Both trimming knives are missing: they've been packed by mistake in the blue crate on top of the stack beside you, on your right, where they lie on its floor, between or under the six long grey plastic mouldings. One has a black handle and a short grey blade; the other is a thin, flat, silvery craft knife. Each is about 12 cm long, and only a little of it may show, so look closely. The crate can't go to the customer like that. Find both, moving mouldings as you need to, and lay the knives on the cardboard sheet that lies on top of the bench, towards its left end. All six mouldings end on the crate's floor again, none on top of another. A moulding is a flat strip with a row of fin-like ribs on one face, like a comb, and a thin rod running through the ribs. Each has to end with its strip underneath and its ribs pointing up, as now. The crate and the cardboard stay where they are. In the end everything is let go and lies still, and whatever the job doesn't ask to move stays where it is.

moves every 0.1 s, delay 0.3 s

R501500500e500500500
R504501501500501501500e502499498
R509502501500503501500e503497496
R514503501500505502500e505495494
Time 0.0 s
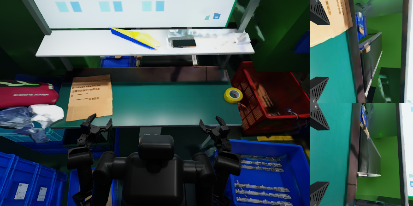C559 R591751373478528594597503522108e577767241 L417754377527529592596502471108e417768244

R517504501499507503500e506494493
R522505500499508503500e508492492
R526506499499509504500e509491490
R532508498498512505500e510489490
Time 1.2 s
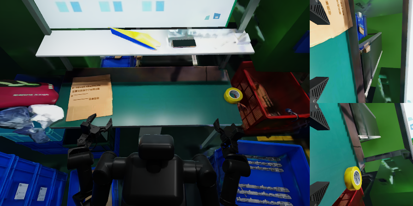C559 R625759369516533593594523475108e587756231 L417754377527529592596502471108e417768244

R549524463490522510500e514481491
R545526458489522510500e513480492
R542526454488522510500e513481493
R535526451487521511500e513481495
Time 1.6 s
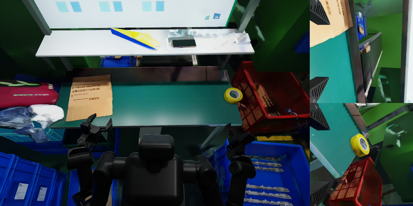C559 R646768357538548579576532444108e593749228 L417754377527529592596502471108e417768244

R530523449486521511500e513481496
R525521449486520510500e512482497
R519518450487518510500e510483497
R513515451487517510500e509484497
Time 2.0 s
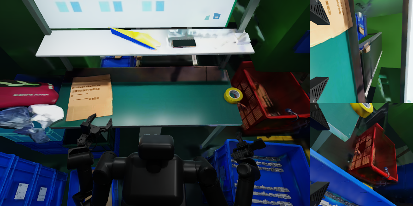C559 R663781334551570549544528415108e598741225 L417754377527529592596502471108e417768244

R509511454487515509500e509485498
R504509459488513509500e508487499
R502506464490512508500e507488499
R500504470492510506500e505490499
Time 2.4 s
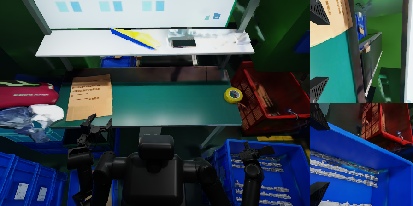C559 R668787316549583524520516403108e602735224 L417754377527529592596502471108e417768244

R499502476493507505500e504492500
R499501483495505504500e504494501
R501500490497503502500e503497501
R501500496e502499501
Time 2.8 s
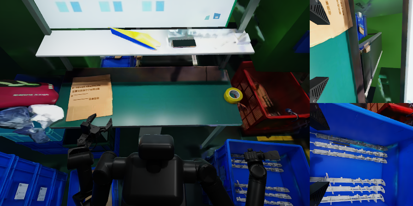C559 R667790301542591505503504400108e604731224 L417754377527529592596502471108e417768244

hold
hold
hold
hold
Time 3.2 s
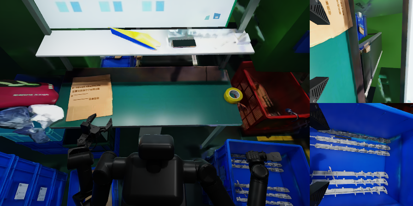C559 R667790298539592500499500400108e605729224 L417754377527529592596502471108e417768244

R506511493500501501483
R512523486500501502483
R514530481499502502486e502489496
R509522486499502502494e504486497
R509521485498501502483
R512526484500501502484
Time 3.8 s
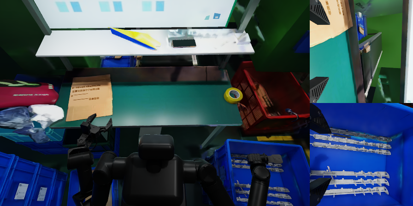C559 R671796295538592500498501400094e605729223 L417754377527529592596502471108e417768244

R514530481499502502487
R509521486499502502495
R509521489500501502483
R512526487500501502483
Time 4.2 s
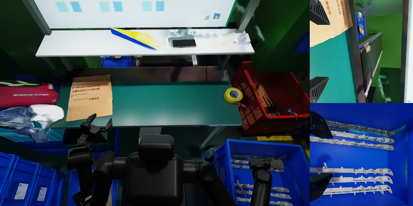C559 R676805289536593499496501400078e606726223 L417754377527529592596502471108e417768244

R513530482499502502487
R509521488500501501495
R509521488500501502482
R512526486500501502483
